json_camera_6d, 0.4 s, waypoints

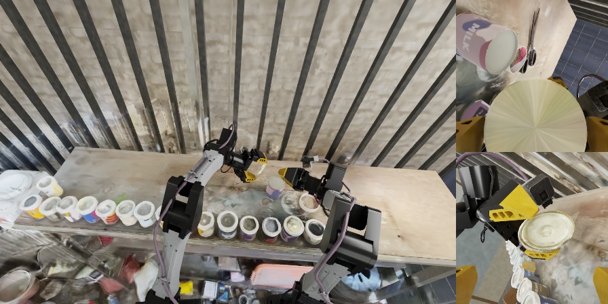R 208 85 840, -88 -30 37, 30 27 92, 87. L 125 68 885, 88 31 36, 45 -80 -40, 73. Camera 872, 1 -68 -73
{"right": {"position": [0.208, 0.085, 0.840], "rotation": [0.381, -0.913, 0.147, 0.298, 0.271, 0.915], "gripper": 0.087}, "left": {"position": [0.125, 0.068, 0.885], "rotation": [-0.162, -0.510, 0.845, 0.448, -0.801, -0.398], "gripper": 0.073}}

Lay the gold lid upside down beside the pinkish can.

{"right": {"position": [0.213, 0.076, 0.832], "rotation": [0.345, -0.938, 0.032, 0.325, 0.152, 0.933], "gripper": 0.088}, "left": {"position": [0.123, 0.086, 0.921], "rotation": [-0.017, -0.795, 0.606, 0.637, -0.476, -0.607], "gripper": 0.062}}
